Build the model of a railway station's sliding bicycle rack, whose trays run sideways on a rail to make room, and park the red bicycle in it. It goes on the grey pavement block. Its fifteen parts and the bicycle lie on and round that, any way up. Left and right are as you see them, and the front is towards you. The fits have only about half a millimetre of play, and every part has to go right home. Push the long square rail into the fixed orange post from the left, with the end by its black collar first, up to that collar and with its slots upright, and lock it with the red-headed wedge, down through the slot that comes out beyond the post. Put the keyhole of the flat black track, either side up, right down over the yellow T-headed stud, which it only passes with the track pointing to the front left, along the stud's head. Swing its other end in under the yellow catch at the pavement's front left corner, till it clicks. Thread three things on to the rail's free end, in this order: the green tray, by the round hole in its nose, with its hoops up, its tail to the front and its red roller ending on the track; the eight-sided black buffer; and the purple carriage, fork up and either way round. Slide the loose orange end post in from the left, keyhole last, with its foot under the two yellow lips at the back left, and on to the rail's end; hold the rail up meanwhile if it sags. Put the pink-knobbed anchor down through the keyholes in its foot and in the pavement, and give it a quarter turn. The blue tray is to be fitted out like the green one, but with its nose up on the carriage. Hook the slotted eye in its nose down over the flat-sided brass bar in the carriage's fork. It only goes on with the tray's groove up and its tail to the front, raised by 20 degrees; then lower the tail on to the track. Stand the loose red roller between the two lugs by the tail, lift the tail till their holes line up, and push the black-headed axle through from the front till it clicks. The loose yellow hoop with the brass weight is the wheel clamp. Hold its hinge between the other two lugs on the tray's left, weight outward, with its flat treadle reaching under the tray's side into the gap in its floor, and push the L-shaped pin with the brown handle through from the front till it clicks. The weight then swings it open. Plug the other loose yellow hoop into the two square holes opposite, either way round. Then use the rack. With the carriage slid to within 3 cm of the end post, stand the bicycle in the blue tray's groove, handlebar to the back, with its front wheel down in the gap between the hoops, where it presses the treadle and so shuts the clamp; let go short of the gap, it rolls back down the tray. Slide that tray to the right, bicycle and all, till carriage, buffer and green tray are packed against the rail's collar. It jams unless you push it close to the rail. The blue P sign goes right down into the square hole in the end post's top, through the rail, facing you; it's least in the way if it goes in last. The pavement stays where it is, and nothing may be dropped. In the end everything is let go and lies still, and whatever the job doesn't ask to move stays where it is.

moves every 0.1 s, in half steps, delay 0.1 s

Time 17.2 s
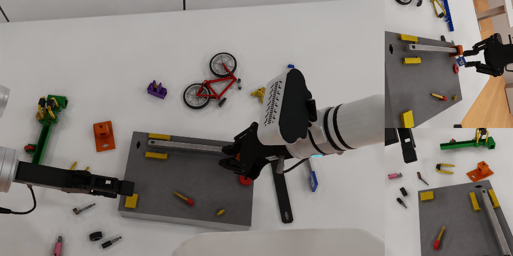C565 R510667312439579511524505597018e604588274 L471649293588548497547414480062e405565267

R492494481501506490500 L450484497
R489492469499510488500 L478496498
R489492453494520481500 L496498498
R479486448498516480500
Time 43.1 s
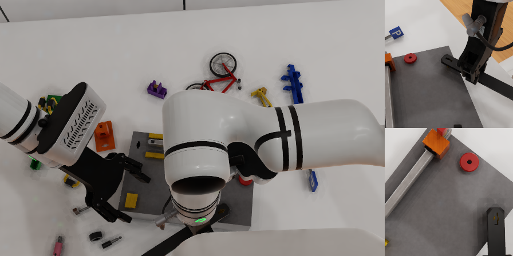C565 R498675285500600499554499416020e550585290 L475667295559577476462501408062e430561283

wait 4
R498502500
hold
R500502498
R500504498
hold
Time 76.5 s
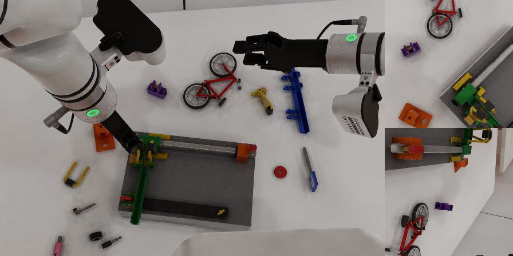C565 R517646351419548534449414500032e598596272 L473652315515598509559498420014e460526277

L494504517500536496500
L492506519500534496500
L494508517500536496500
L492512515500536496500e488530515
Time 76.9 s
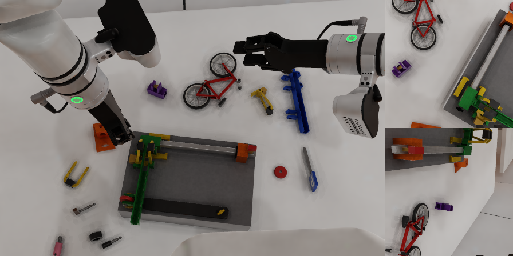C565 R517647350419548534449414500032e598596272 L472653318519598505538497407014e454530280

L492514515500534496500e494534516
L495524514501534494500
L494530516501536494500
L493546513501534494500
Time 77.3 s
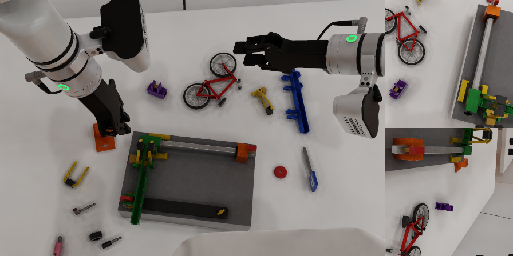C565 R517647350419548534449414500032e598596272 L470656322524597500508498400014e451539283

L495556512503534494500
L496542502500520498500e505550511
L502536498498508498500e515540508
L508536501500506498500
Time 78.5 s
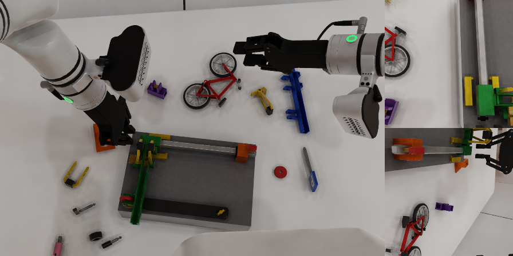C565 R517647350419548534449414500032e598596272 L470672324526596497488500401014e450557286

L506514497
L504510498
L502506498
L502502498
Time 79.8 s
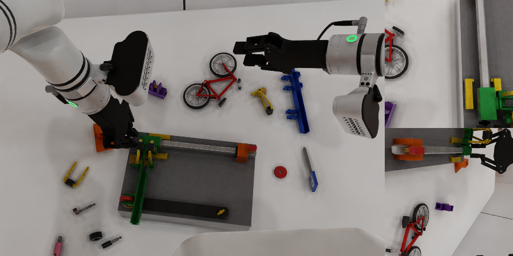C565 R517647350419548534449414500032e598596272 L471674324527596497489500401014e450559286

L504500500
L508500499
L520500498
L530500499
L541500496
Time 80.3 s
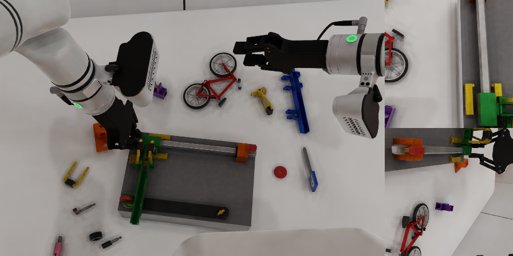C565 R517647350419548534449414500032e598596272 L474674323526596497489500401014e453559286

L547500495
L549498495
L547498495
L547500495
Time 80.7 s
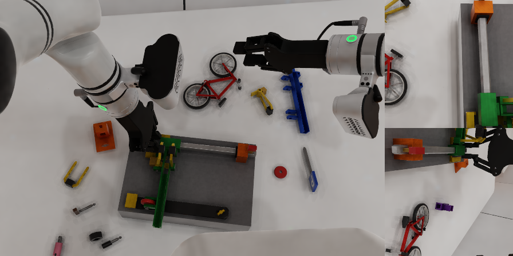C565 R517647350419548534449414500032e598596272 L482674322527596497489500401014e457559286

L547500495
L549500495
L549498497
L545498497
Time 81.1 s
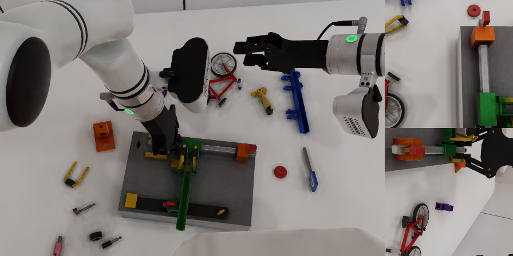C565 R517647350419548534449414500032e598596272 L492675321527596496489499401014e463559285

L538498498
L530500499
L526500499
L520498498
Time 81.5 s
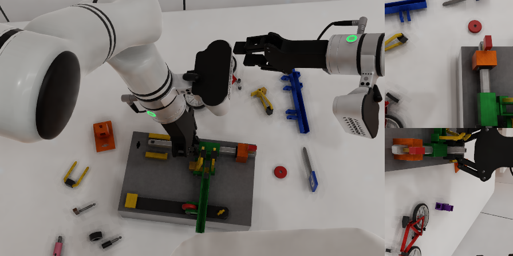C565 R517647350419548534449414500032e598596272 L499675320527596497489500401014e468560284

L518498500
L516498500
L514498499
L514498499
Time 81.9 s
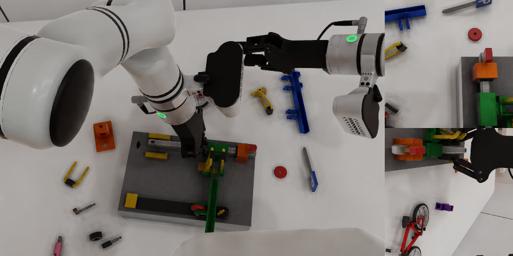C565 R517647350419548534449414500032e598596272 L502675320527596497489500401014e470560283

L514498501
L508500501
hold
hold
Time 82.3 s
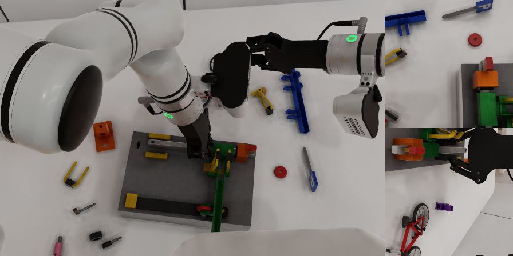C565 R517647350419548534449414500032e598596272 L504675320527596496489499401014e470560283

hold
hold
L481464504500502500500
L465430504
L452444495502516502500
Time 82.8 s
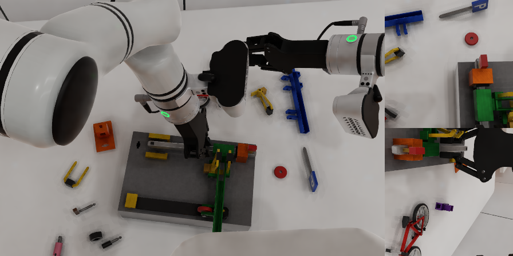C565 R517647350419548534449414500032e598596272 L501669319526596496488499401014e469556283

L446478480504532502500
L441502466502536504500
L441506470502534504500
L443508468500536502516
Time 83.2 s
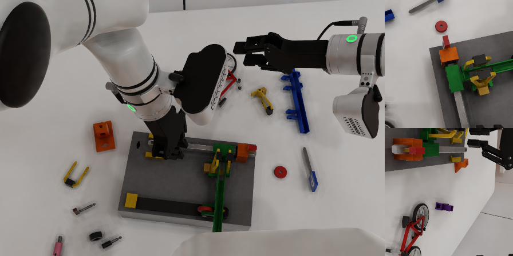C565 R517647350419548534449414500032e598596272 L491667315523597492465501406014e465549284

L441508468500536502516
L441508466500534502510e486490501
L443508466500536502500e492492501
L443508468500534502500
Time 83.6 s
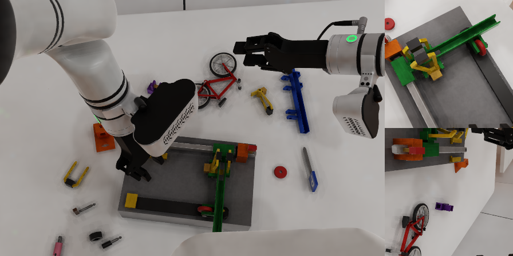C565 R517647350419548534449414500032e598596272 L478669307517597486437500422029e460547285

L443508470500534500500
L439510468498536500500
L441508466498536500500e488502501
L447508468498532500500e496502502
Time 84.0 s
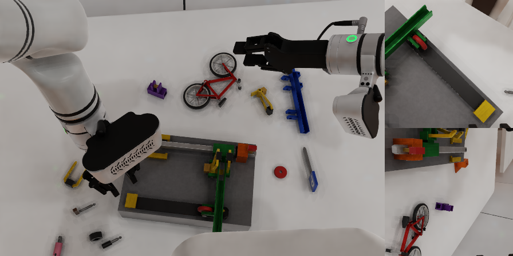C565 R517647350419548534449414500032e598596272 L467671301513597482420500440029e456547285

L456506473496524500500
L468506479498520498500
L477504488498512500500
L483502490498508500500e508504501
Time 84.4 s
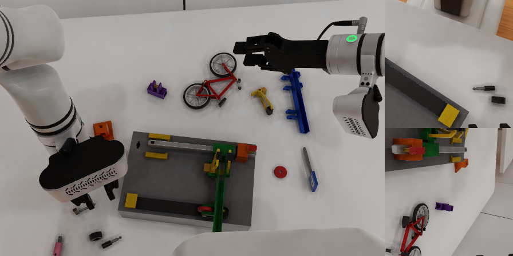C565 R517647350419548534449414500032e598596272 L459672296510597478410499456029e455547285

L481502492500512500500e510504499
L483502488498510500500
L487502491498510500500
L485504490500508500500
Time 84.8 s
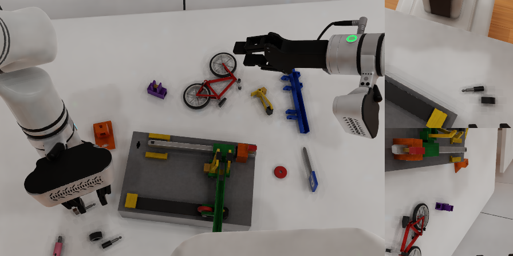C565 R517647350419548534449414500032e598596272 L456673294509597476407500464029e455547285

L485502492500508500500
L485502490498508500500
L489502493498506498500
L492500497
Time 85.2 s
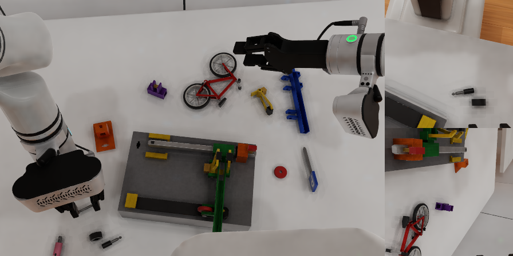C565 R517647350419548534449414500032e598596272 L454673292508597475405499469029e454548285

Le510500499
Le514500499
hold
hold
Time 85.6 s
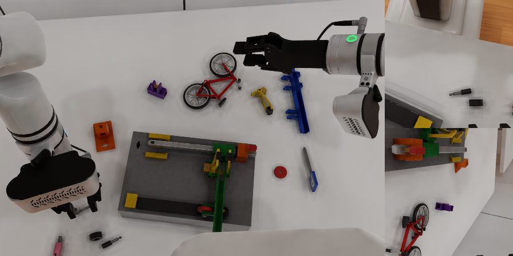C565 R517647350419548534449414500032e598596272 L453673292508596475405500469029e455548285

hold
hold
hold
L505526486
L509546475500498502500
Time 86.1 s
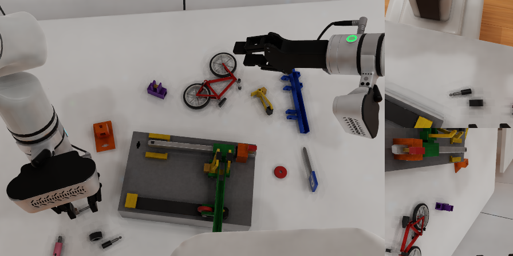C565 R517647350419548534449414500032e598596272 L453674292508597476405500469029e455549285

L510544465
L507536473
L506534481
L506530483
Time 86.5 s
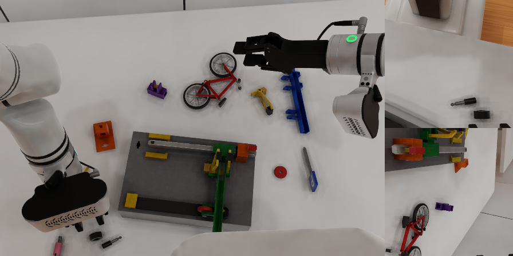C565 R517647350419548534449414500032e598596272 L455683287507597475405499468029e456554286

L503522488
L501518492
L503518492
L503516492
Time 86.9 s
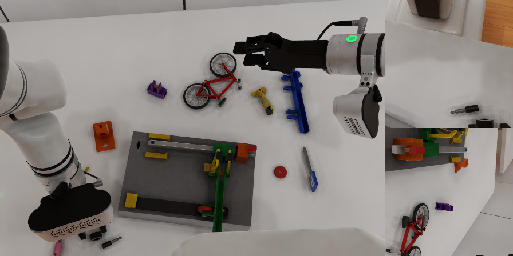C565 R517647350419548534449414500032e598596272 L455686286507597475405499468029e456557286

L503516492
L503514494
L503512494498500500495
L500512496498500500495
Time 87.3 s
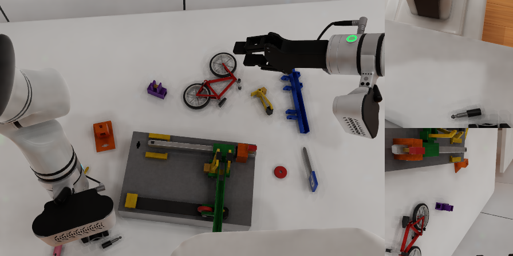C565 R517647350419548534449414500032e598596272 L456689285507597475405499468028e456559286

L499508494500500502472
L497504494500498502474
L498502496500500500480
L498502496498500500480
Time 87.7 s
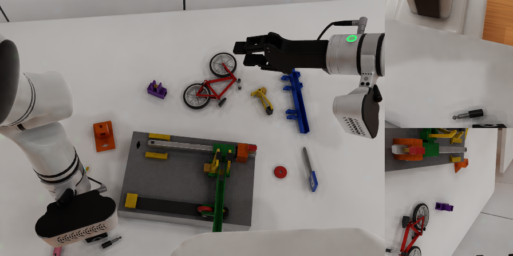C565 R517647350419548534449414500032e598596272 L456690285507597475405499468020e457560286

L498502496498500500480
L498502496
L498502496
hold
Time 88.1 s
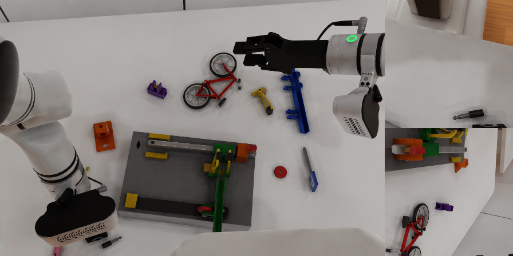C565 R517647350419548534449414500032e598596272 L456690285507597475405499468020e457558286

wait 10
L500466500500496500490
L502430504500492502490
L513410533504480500490
L519412550506468501490
L519432554506462503490
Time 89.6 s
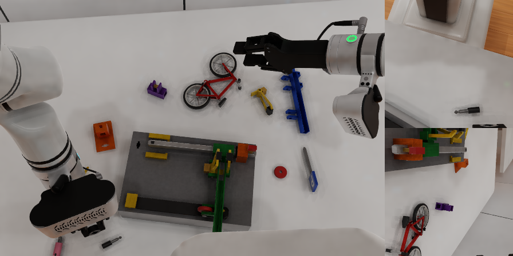C565 R517647350419548534449414500032e598596272 L457675288510597477411498455020e458549285

L521450552504462500490
L523466553504464500490
L521474554504464500490
L521482552504464498490
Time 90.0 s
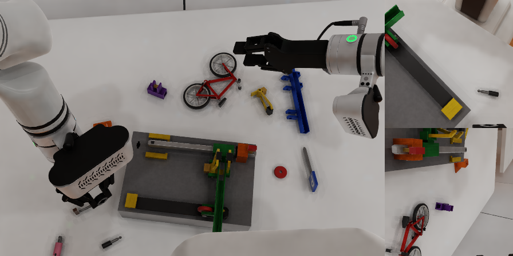C565 R517647350419548534449414500032e598596272 L461667299514597482428498431020e459543284

L521486550502462498490
L521486548500462498490
L521488546500464498490
L519494546500464498490
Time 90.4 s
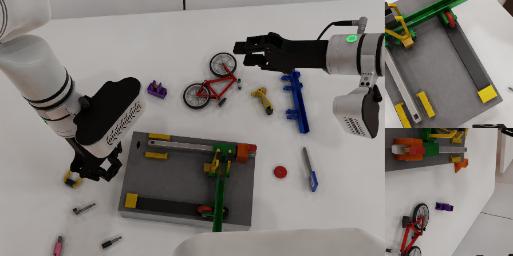C565 R517647350419548534449414500032e598596272 L465665307519597488447499415020e459544284

L521498546500464498490
L519510546500464496490
L521520546498464496490
L515532532498472498490
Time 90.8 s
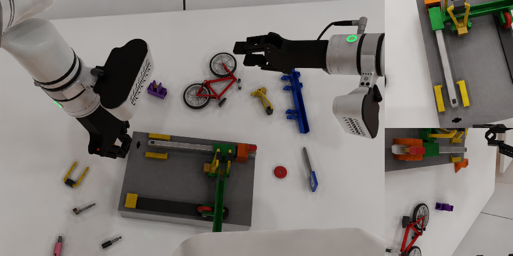C565 R517647350419548534449414500032e598596272 L469666317523597494473500404020e459549285

L514534520500486498490
L509532511498490498490
L509524511498492498490
L507520507498494498490
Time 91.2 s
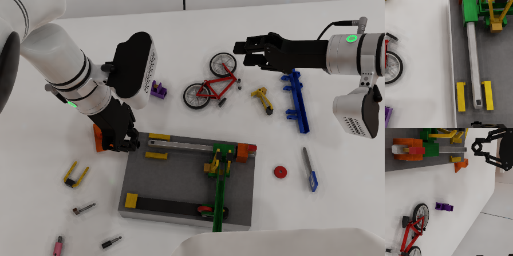C565 R517647350419548534449414500032e598596272 L471672322525597496486500401020e458556286

L505516507500494498490
L504510504
L508504501
L514502499
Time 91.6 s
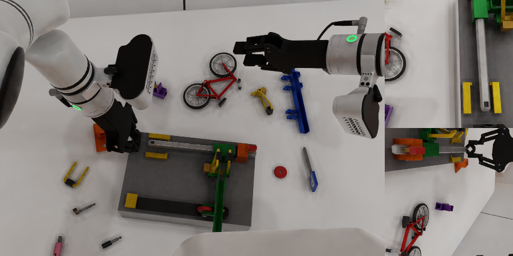C565 R517647350419548534449414500032e598596272 L472675323526596497489500401020e458560286

L518502500
L514500499
L510498501
L508498503
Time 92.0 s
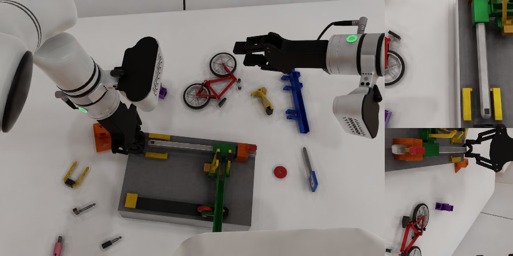C565 R517647350419548534449414500032e598596272 L474676323526597497489500401020e459560286

L508498501
L508498501
L506496503
L506498503
L504498502
L504498500
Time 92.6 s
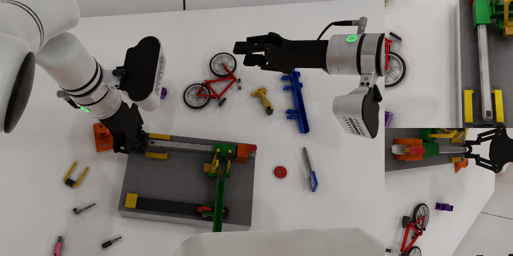C565 R517647350419548534449414500032e598596272 L475676323526597497489500401020e459560286

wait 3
L504498500
L504498500
L504498500
L504500498
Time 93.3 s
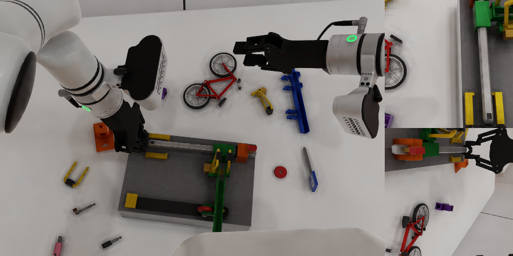C565 R517647350419548534449414500032e598596272 L475675323526596497489500401020e460560286

L504502498
L504502498
hold
L504500500
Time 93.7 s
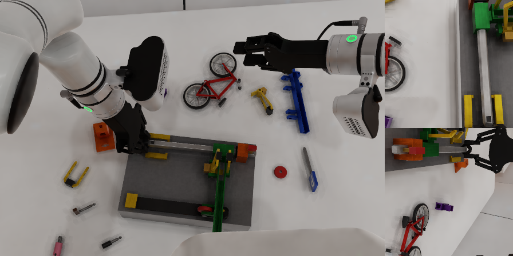C565 R517647350419548534449414500032e598596272 L476675323526596497489500401020e460560286

hold
L504500500
L506500501
L508500499
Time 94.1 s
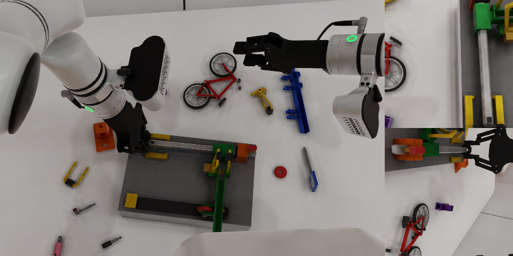C565 R517647350419548534449414500032e598596272 L476675323526597497489500401020e460560286

L508498499
L508498499
L508500499
L508500497
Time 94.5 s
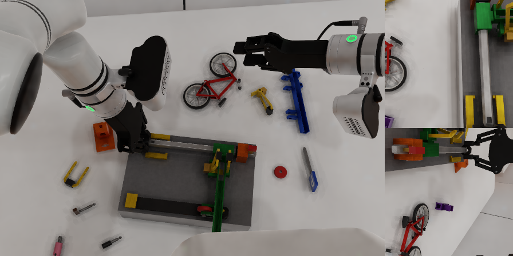C565 R517647350419548534449414500032e598596272 L476676323525597497489500401020e461560286

L508500497
L508500497
L508500499
L508500499
L508500497
L506500497
L506498497
L508498499
L508498499
L506498499
L506500499
L506500499
L506498499
L508498499
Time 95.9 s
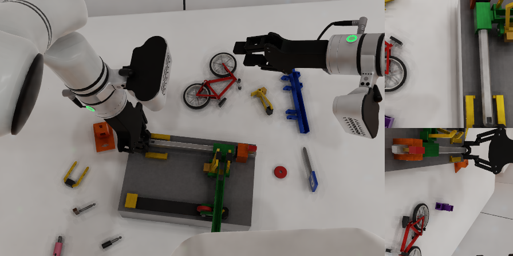C565 R517647350419548534449414500032e598596272 L476676323525597497489500401020e461560285

L508498499
L506498499498502498490
L506500499
L506502497
L506502497
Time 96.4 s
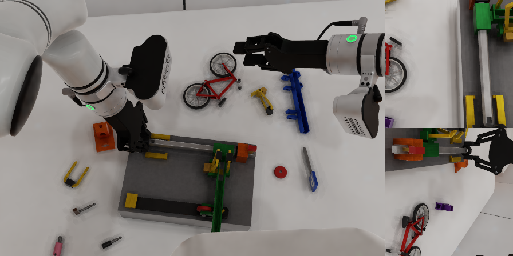C565 R517647350419548534449414500032e598596272 L476675323525597497488500401020e460561286

L506500499
L508500499
L508500499
L506500499
L506498499
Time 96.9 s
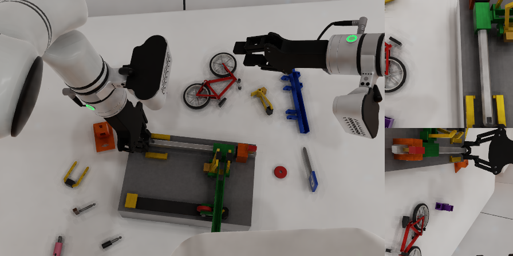C565 R517647350419548534449414500032e598596272 L476676323525597496488500401020e460561286

L506498499
L506500499
L506500499
L506500499
L506500499
L506500499
L506500499
L506500499
L506500499
L506500499
L508500499
L506500499
L506500499
L508498499
L506498499
L504500498
L502500500
L500500500
L498498502
L496498502
L494498501
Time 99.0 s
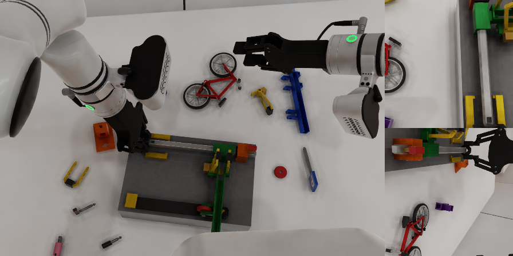C565 R517647350419548534449414500032e598596272 L476676323526596496488499401020e460561286

L496498502
L496500502
L496500502
L496500502
L496500502
L496500502
L496500502
L496500502
L496500502
hold
L496500502502500502490
L496502502502500504490
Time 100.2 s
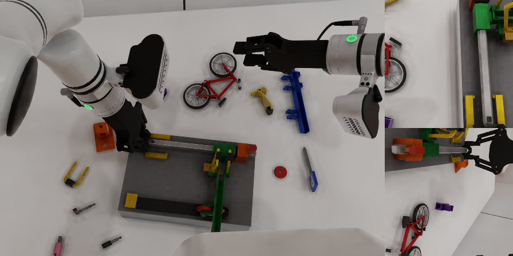C565 R517647350419548534449414500032e598596272 L476675323526596496488500401020e460561286

hold
L500500500
L502502498
hold
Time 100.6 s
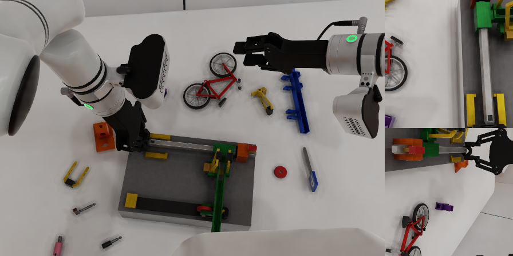C565 R517647350419548534449414500032e598596272 L476675323526597497488500401020e460561286

L502502498
L504500498
L506500497
L508500497
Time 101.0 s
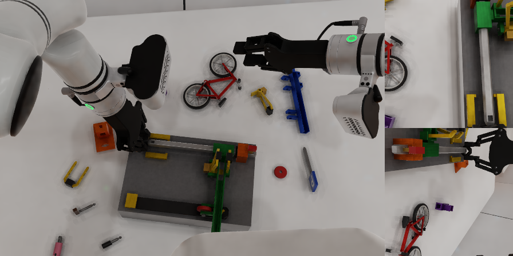C565 R517647350419548534449414500032e598596272 L476675323525597497488500401020e461561286

L508502497
L510502497
L510500497
L510500497
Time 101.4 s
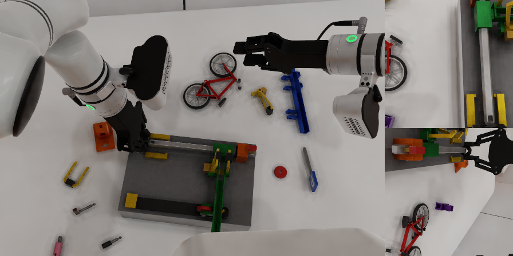C565 R517647350419548534449414500032e598596272 L476676323524597497488500401020e461561285

L510500497
L510500497
L508500497
L508500497
L508500497
L508500497
L508500497
L508500497
L508500497
L508500499
L508500499
L508500497
L506500497
L506500497498500496490
L506500497
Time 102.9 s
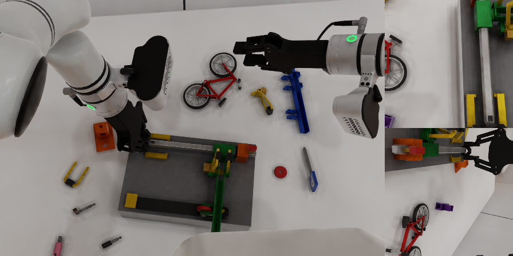C565 R517647350419548534449414500032e598596272 L476676323524597497488500401020e461561285

L506500497499498494490
L506498497
L506498497
L502500498
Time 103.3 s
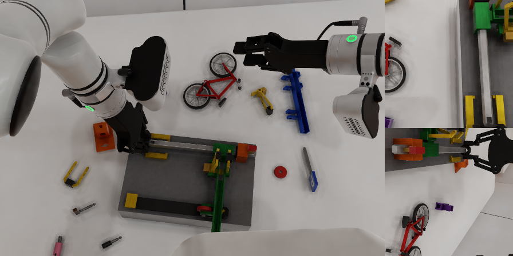C565 R517647350419548534449414500032e598596272 L476676323526597497488500401020e460561286

hold
L502500500
hold
L504500500
hold
